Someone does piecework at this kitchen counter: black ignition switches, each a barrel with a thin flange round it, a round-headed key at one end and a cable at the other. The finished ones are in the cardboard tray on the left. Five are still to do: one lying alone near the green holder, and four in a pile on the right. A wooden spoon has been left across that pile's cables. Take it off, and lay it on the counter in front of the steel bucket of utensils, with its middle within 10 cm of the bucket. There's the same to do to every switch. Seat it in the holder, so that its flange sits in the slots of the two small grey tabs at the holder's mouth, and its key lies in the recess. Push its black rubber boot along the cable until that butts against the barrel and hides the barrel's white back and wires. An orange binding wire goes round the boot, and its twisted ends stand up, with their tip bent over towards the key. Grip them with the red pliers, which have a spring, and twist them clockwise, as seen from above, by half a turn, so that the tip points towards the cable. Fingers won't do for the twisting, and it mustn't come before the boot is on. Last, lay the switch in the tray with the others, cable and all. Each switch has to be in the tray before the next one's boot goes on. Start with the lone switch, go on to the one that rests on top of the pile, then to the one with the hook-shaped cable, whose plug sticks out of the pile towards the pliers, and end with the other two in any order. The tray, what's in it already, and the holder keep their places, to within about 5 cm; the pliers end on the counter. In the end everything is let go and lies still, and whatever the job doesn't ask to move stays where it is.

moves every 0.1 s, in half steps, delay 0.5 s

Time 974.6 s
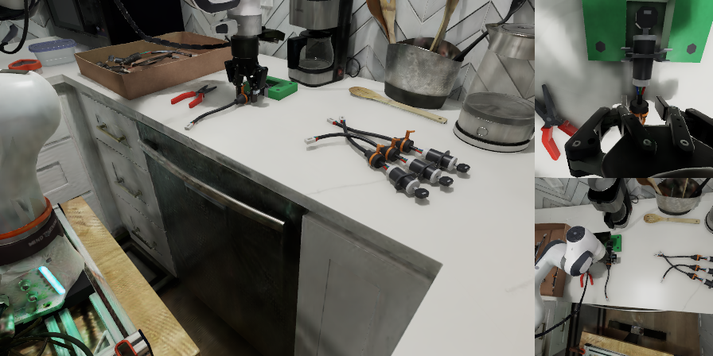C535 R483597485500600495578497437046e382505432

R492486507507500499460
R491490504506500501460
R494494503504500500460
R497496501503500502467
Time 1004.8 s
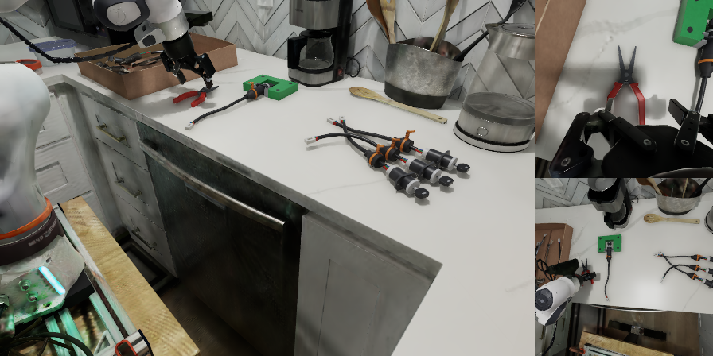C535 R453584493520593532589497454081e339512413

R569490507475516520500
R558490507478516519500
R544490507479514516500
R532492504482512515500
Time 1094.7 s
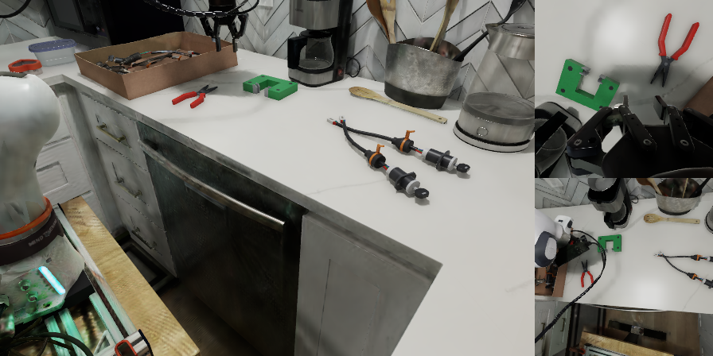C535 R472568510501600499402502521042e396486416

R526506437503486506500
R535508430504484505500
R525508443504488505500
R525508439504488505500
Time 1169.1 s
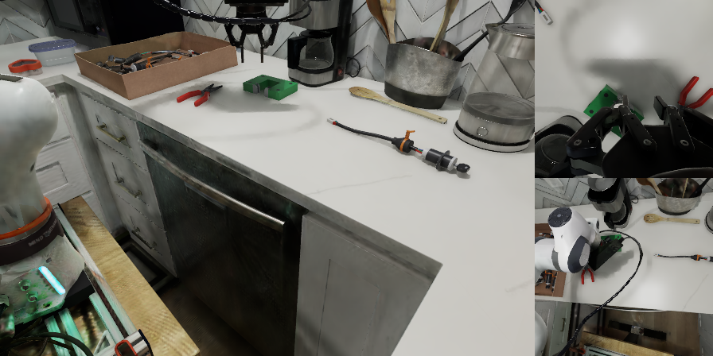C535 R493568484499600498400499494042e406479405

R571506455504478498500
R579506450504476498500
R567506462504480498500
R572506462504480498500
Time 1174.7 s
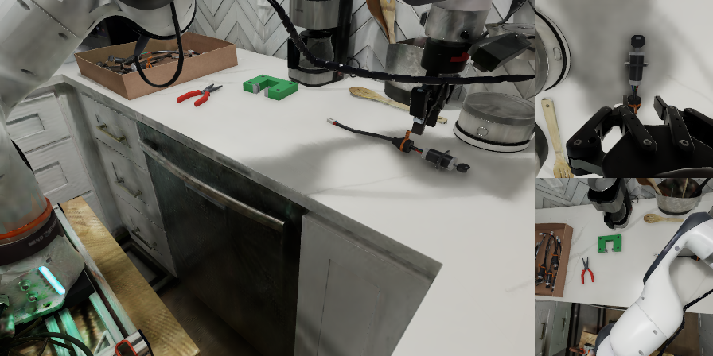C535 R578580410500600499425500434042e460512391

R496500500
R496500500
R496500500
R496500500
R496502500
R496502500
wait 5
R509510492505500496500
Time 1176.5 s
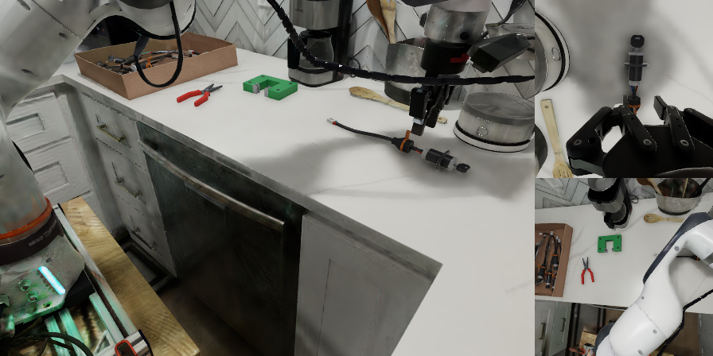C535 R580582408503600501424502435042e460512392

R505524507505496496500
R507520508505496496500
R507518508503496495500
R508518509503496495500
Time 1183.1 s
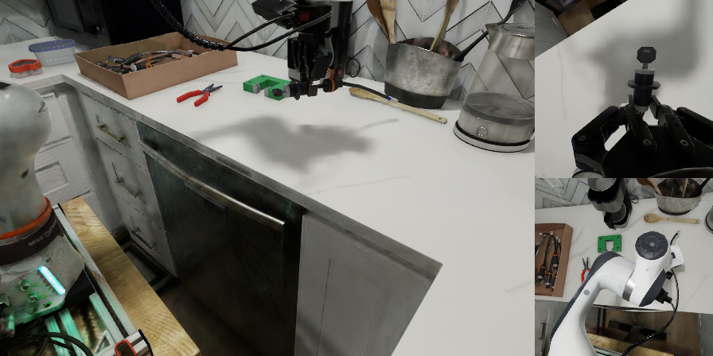C535 R520568433499600499473501596027e413472385

R467518539497556498490
R468518540494556499490
R472518542494556499490
R473518544493558501490
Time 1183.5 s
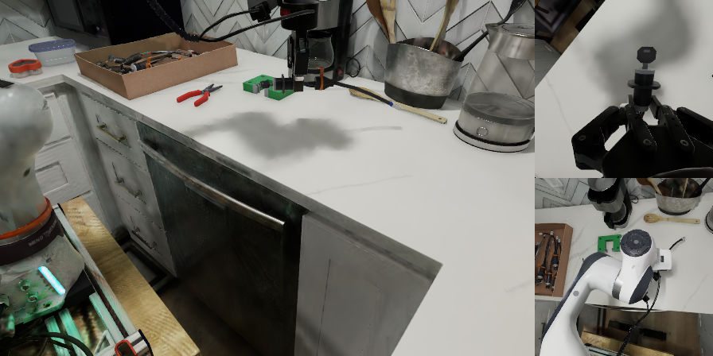C535 R515568441499600499502501600027e412471385

R472516546495558502490
R473516544494560503490
R473516544494560503490
R473514544494560503490
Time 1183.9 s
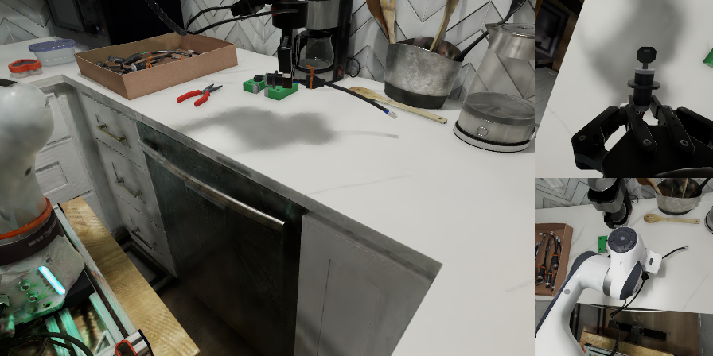C535 R511569447500600499530501595027e411472388

R474514543494558503490
R474514543494558503490
R474514543492558502490
R474512543492560502490e499516534
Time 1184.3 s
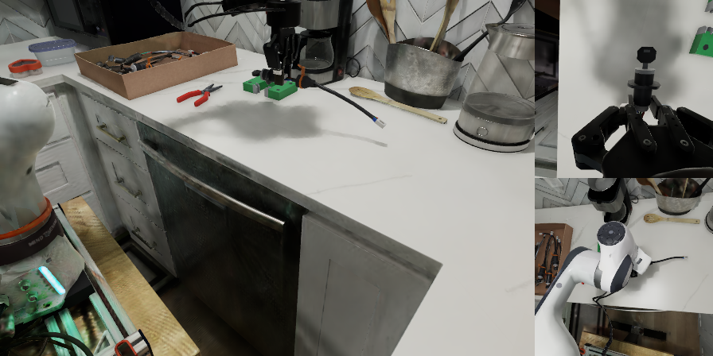C535 R507570456498600499560502580027e410474393

R475512544492560502490e498516531
R475512544494560503490
R477512540495560504490
R478512538496560502490
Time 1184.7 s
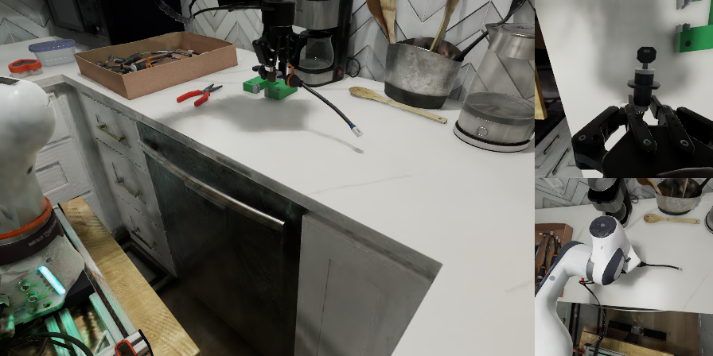C535 R504571462496600499578504563027e410476398

R478512538496560502490
R476512542495560504490
R474510543495560504490
R475510544495560504490
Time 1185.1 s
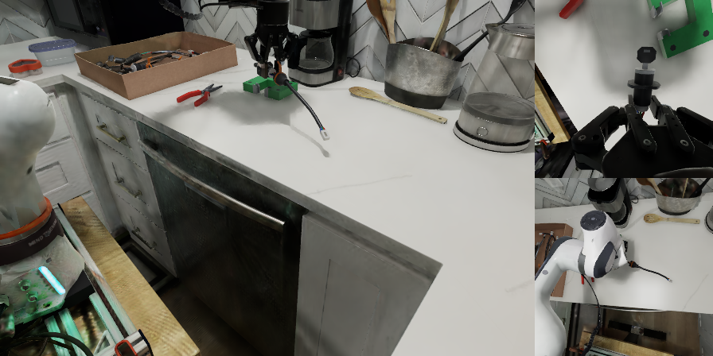C535 R501572470495600499593505538027e409478403

R475510544496560502490
R475510544496560502490
R476510542496560502490
R476508542496560502490
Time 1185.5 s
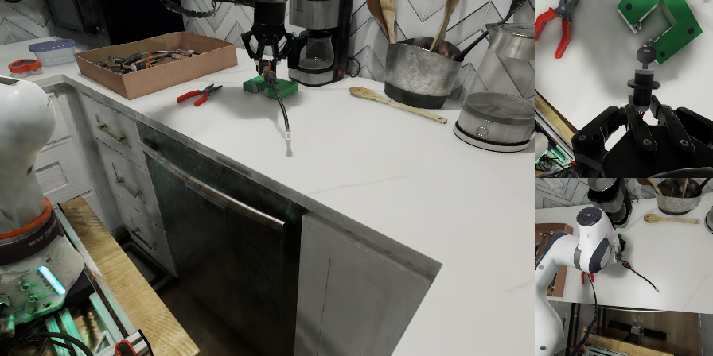C535 R498573477493600501599507509027e409481407

R477508540496562502490
R478508538496562502490
R483520534495556502490
R486530529495548502490
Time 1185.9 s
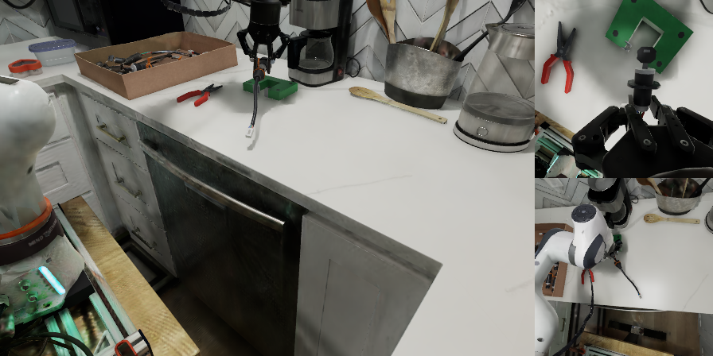C535 R495574485492600503598509480027e408483411

R490536522495540502490
R496528511496528500490e475526536
R502524504497518498490e473526535
R504522498498512496490
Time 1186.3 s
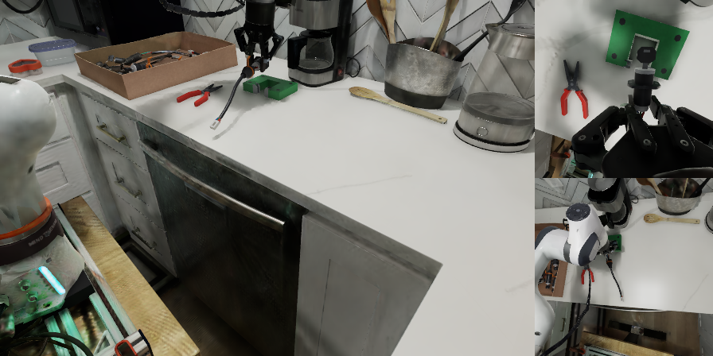C535 R491575493491599506586511451027e407486415

R503522495497508498490
R504522493497506498490
R504520493497506498490e477520524
R506518494e476522526
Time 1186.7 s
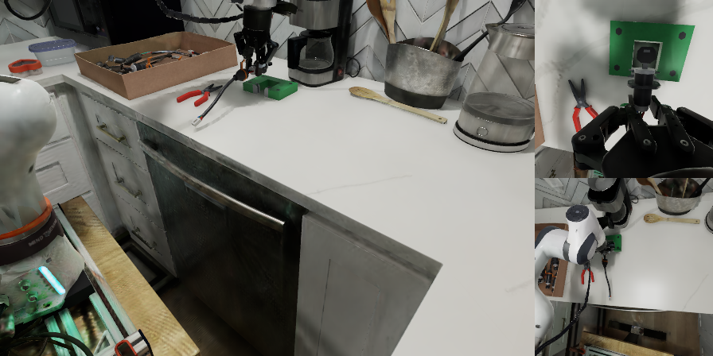C535 R490580496490599507579512440027e406489418

R504518493
R503514490
R503508490
R504500489e483508509
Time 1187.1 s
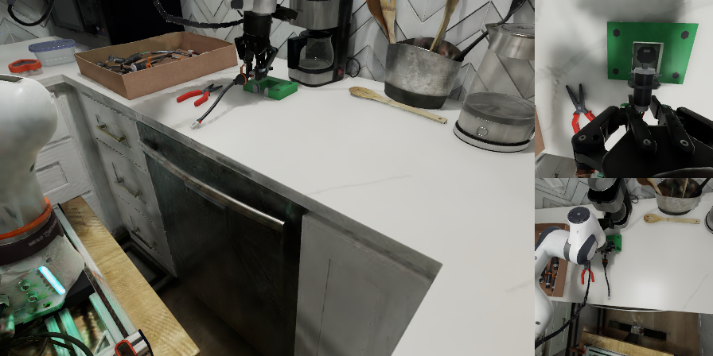C535 R490583497490599507578512438027e404492422

R504496489e484506507
R502496488
R502496488
R499498490
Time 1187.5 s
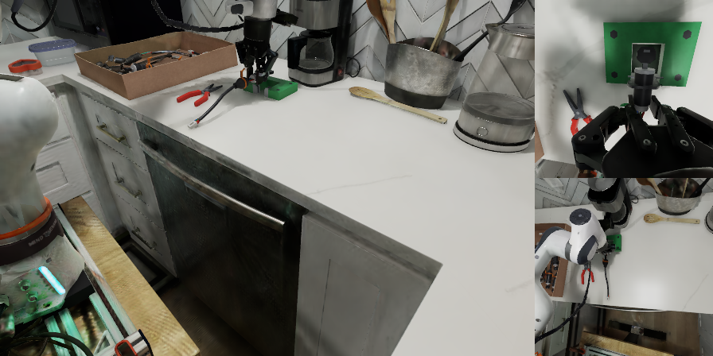C535 R490586497491599506577511437027e403494424

R498500492
R498502495
R498504495
R498502495
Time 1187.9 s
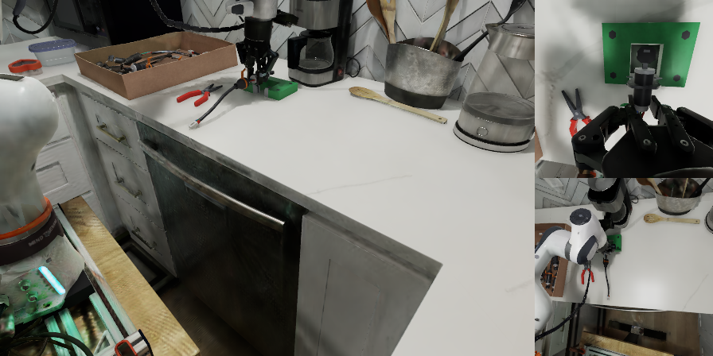C535 R491585497491599506577510437027e402495425

R498502496
hold
hold
hold
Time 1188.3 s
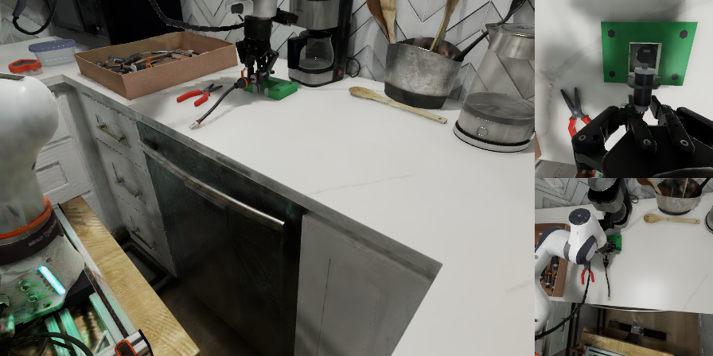C535 R491585496492600505578509438027e401495425

hold
hold
hold
hold
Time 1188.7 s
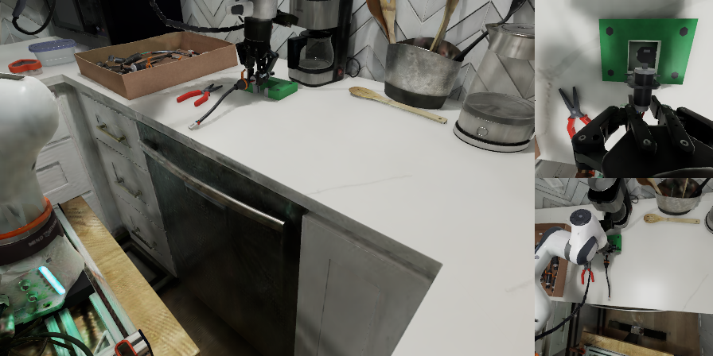C535 R490585496492600505577510437027e401495425

R504506500
R507514499
R507520499
R509526500
R510530503e494524519
R509532505e491528525
R511534504
R509534500
R506532501
R507530499
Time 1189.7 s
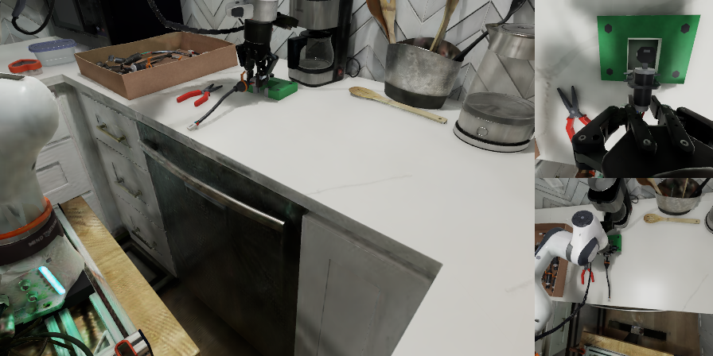C535 R490587495490599506577511437027e401496426

R507526499e488528521
R507526499e485528522
R507528499
R505524498
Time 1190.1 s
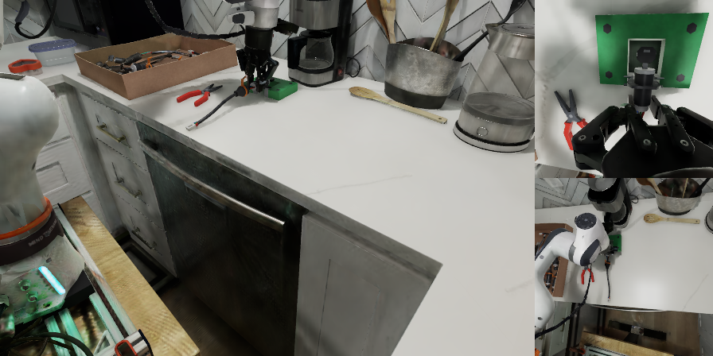C535 R490591496490599506577512437027e400498428

R505520498
R506512497
R507508499
R507506499
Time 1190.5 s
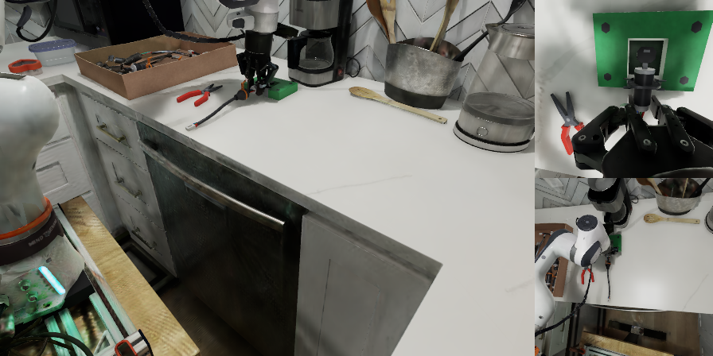C535 R490594496490599507577512437027e399500429

R505508498
R505508498
R504506500
R504504500
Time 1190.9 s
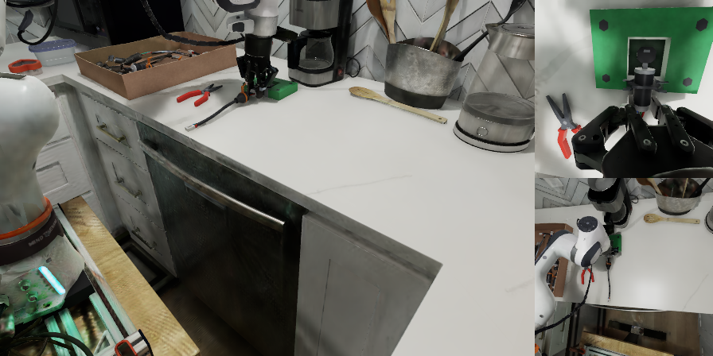C535 R490595496491599506577511437027e398501430

R503504502
R502504501
R502504501
R502504501
hold
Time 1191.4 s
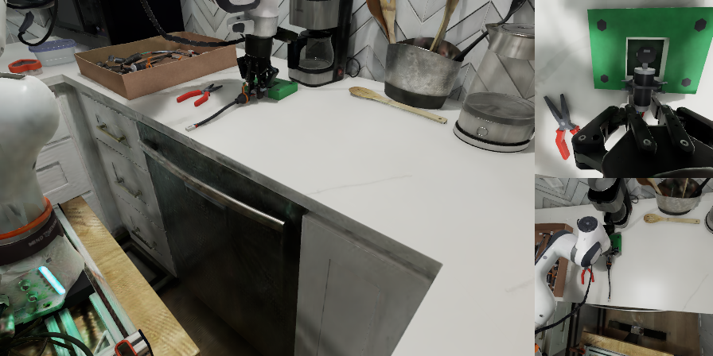C535 R491595496492599506577510437027e398502430

R500498500500498500519
R500492500500498500519
R500492500500498500519
R500490500500500500512
R489480487497500494500
